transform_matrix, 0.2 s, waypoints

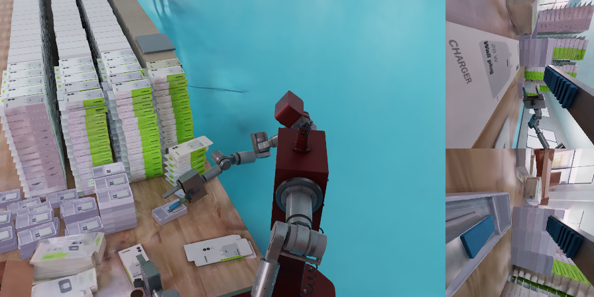R 506 -80 74, 74 61 -29, 23 19 96, 73. L 525 273 60, 58 -79 -21, 12 -17 98, 73. Base. Head 0 54. Camera 74 1318 1339, 12 -82 -56, -99 -14 0
right matrix: -0.637 0.226 0.737 0.506 0.771 0.186 0.609 -0.080 0.000 0.956 -0.293 0.074; gripper: 0.073
left matrix: 0.807 0.122 0.578 0.525 0.591 -0.175 -0.788 0.273 0.005 0.977 -0.213 0.060; gripper: 0.073
base: 0.000 0.000 0.000
head: 0.000 0.947

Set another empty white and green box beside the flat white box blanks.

right matrix: -0.639 0.222 0.737 0.495 0.769 0.189 0.610 -0.080 -0.004 0.957 -0.291 0.074; gripper: 0.074
left matrix: 0.807 0.123 0.578 0.526 0.591 -0.174 -0.788 0.272 0.003 0.977 -0.213 0.060; gripper: 0.074
